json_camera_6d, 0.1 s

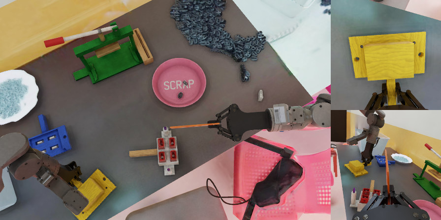R 110 35 687, -100 8 3, -8 -99 8, 3. L -261 206 821, 18 43 89, -67 71 -20, 15. Camera 855, -6 -32 -95
{"right": {"position": [0.110, 0.035, 0.687], "rotation": [-0.038, -0.079, -0.996, -0.076, -0.994, 0.082], "gripper": 0.003}, "left": {"position": [-0.261, 0.206, 0.821], "rotation": [0.717, 0.561, -0.413, -0.674, 0.710, -0.205], "gripper": 0.015}}

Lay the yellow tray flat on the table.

{"right": {"position": [0.109, 0.038, 0.684], "rotation": [-0.068, -0.488, -0.870, -0.064, -0.868, 0.492], "gripper": 0.000}, "left": {"position": [-0.261, 0.206, 0.821], "rotation": [0.717, 0.562, -0.412, -0.674, 0.710, -0.205], "gripper": 0.036}}
